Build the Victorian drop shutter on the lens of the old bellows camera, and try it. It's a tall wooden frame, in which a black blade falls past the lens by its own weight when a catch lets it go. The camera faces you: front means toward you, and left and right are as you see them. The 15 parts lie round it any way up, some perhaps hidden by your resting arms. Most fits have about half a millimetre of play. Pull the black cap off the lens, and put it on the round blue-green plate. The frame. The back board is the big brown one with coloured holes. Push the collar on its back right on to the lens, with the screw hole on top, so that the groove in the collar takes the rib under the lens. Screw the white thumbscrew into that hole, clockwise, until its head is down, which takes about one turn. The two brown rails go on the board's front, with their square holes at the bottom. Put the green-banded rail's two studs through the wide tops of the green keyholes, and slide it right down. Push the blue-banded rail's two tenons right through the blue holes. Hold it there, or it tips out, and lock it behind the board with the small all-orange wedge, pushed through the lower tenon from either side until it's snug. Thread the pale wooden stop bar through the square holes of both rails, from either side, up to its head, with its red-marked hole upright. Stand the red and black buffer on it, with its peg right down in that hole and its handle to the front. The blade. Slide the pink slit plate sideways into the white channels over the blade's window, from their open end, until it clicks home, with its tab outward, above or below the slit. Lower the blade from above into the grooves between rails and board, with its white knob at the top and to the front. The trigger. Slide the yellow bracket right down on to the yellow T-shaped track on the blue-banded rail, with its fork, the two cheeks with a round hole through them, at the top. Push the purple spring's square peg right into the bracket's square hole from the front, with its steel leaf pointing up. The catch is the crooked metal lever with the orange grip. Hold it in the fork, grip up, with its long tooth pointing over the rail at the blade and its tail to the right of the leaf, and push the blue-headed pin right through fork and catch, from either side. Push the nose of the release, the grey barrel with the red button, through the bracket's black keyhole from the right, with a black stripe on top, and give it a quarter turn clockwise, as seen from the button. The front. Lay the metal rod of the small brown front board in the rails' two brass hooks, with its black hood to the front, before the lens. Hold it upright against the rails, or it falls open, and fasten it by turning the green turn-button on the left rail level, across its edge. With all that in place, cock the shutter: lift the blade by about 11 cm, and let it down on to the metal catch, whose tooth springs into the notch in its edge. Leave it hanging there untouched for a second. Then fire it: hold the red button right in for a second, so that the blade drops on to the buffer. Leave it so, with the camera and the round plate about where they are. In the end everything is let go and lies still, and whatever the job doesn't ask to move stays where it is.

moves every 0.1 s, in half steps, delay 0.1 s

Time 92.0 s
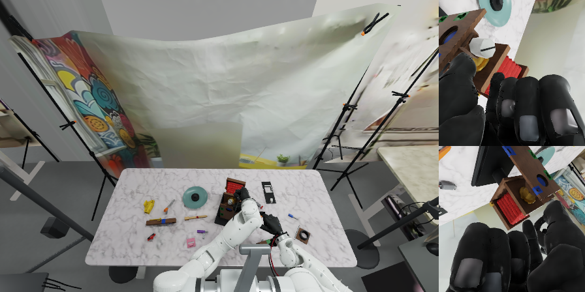C547 R554768363406519529471501404026e636731256 L524764390450586508513499599036e483760308

L487510499
L489508500501502502500e501510485
L488510502e500510483
L487514501
L487508501
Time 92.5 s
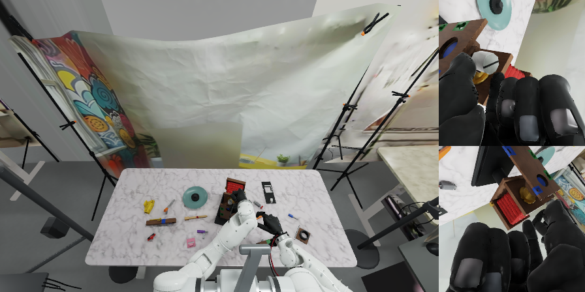C547 R554768363406519529471501404026e636731256 L521767391449586508514499599036e480763306

L489506500500502500500
L490506502
L488508502e501506487
L490506502e507506484
L497504499498500501462
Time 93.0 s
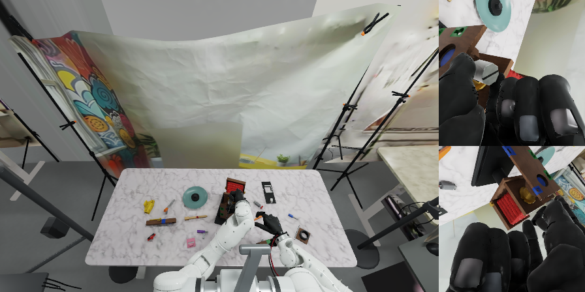C547 R554768363406519529471501404026e636731256 L518769391449586509515499599036e479764304

L500500500500500500462
L498500501500498500484
L498500501500498500484
L498498501500500500484
L497498499
